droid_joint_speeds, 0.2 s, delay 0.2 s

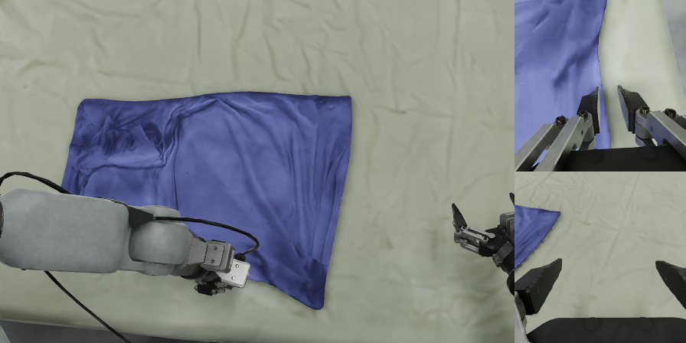R joints -94 59 44 106 23 -20 -20, 422 -332 148, 78 22 -58, 27 -96 1, 100. L joints -12 -50 102 -103 -39 21 13, 266 80 36, -5 -33 -94, -99 16 0, 20. Camera 145 28 1304, 25 2 -97, 8 -100 0

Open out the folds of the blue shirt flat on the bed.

[0.00, 0.00, 0.00, 0.00, 0.00, 0.00, 0.00, 0.00, -0.49, 0.52, 0.17, -0.38, 0.17, -0.02, 0.34, 0.80]
